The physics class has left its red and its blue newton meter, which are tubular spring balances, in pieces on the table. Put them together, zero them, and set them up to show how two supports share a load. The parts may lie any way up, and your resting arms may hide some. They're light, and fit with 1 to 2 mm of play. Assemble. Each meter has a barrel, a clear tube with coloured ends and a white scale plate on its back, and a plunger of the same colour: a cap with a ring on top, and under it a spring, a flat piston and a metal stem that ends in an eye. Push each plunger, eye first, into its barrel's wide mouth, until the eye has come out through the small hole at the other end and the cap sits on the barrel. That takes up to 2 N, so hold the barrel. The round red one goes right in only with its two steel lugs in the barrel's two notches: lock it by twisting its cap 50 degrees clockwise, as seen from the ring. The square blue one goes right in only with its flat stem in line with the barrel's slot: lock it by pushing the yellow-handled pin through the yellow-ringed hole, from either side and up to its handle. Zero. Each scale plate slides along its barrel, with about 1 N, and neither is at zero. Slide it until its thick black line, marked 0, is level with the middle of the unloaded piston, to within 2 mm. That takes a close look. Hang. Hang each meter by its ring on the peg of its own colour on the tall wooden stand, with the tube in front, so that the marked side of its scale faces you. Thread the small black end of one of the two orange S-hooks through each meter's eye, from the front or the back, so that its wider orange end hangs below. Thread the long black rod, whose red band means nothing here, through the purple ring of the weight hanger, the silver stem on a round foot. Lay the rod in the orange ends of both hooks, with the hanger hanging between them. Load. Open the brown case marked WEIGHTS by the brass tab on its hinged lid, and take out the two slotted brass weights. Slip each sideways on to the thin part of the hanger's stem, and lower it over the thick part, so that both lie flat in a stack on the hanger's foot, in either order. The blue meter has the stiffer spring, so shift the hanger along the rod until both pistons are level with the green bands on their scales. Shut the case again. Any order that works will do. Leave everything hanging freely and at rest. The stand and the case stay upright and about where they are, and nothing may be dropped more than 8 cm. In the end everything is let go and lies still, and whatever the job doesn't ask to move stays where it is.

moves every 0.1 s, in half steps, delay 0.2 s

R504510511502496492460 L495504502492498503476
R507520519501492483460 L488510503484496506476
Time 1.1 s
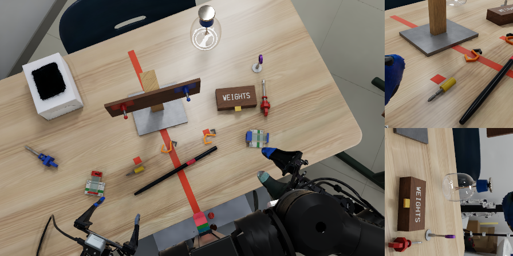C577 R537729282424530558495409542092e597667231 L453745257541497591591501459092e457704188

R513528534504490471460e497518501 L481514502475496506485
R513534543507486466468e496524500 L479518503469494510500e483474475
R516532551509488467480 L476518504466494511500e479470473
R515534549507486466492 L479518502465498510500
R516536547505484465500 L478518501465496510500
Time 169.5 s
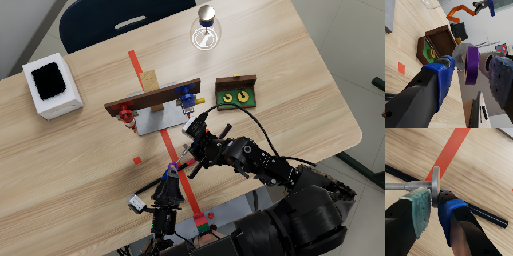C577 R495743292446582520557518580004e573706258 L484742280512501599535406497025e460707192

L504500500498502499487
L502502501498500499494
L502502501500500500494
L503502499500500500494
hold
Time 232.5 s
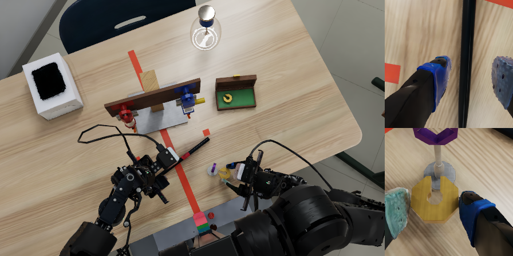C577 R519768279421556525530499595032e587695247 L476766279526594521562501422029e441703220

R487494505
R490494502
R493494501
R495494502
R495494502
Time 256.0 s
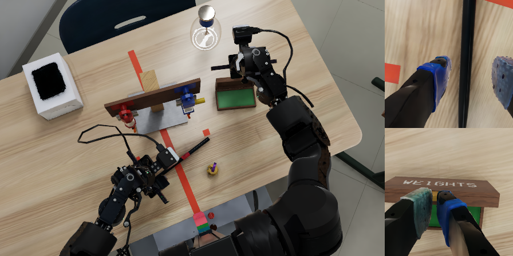C577 R528749352495595530599501514002e556695287 L476766279526594521562501422029e441703220

R497504512496504498500
R498502508
R500500504
hold
hold
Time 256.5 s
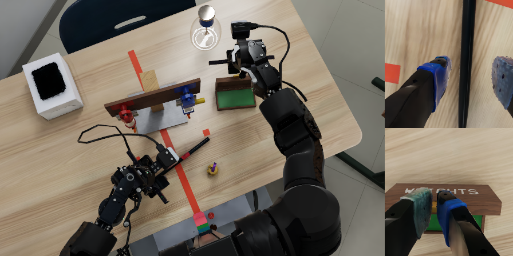C577 R527750353497596526599500511002e552694290 L476766279526594521562501422029e441703220

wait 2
R501512503
R502528501
R501538498
R501538498
R503528495
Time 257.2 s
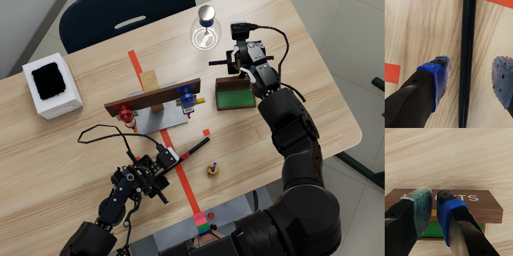C577 R527753354497596528599500512002e551694290 L476766279526594521562501422029e441703220

R506520492
R508508473
R511500452
R508496449505502503500
R509496456516502503500
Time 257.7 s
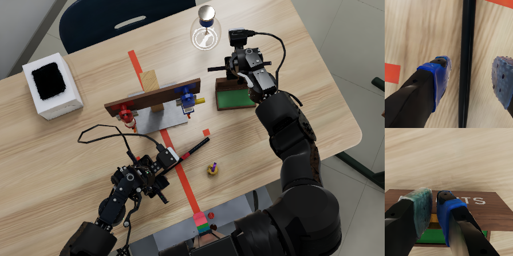C577 R527758351497596528599500513002e551696287 L476766279526594521562501422029e441703220

R506504454526500505500
R506506454535498505500
R507512455537500506500
R507516457537500506500e524534410
R507522461535500505500e506532410
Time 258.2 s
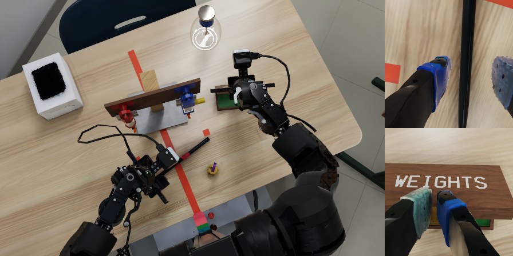C577 R528758341494588547599500512002e564704273 L476766279526594521562501422029e441703220

R500530461532502508500
R500522471517502506500
R506522478516500503500
R508518488522500504500
R511526481516502503500
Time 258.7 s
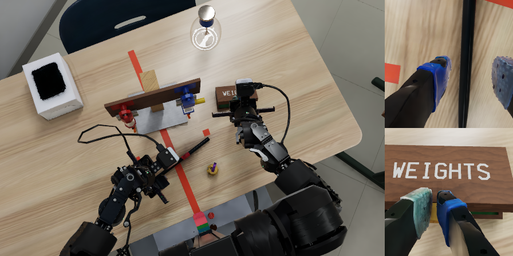C577 R529761335490569572599500513002e566710255 L476766279526594521562501422029e441703220

R509526480509502500500
R509518491511502501500e483508475
R509520491508502502500e480508476
R509518489
R510516492500504500500
